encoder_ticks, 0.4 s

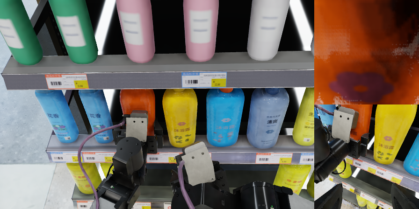R joints 89 72 98 -70 55 37, 140 23 429, 83 40 -40, 44 -90 3, 53. L joints -23 54 42 8 -23 1, 344 156 342, 100 0 -7, 0 -100 -4, 79. Camera -246 5 1077, 66 11 -74, 7 -99 -8
3062,2866,3161,1248,2678,2474,53,1786,2665,2531,2135,1785,2055,79

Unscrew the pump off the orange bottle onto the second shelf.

3063,2867,3165,1246,2678,2476,52,1780,2648,2589,2071,1769,2031,39
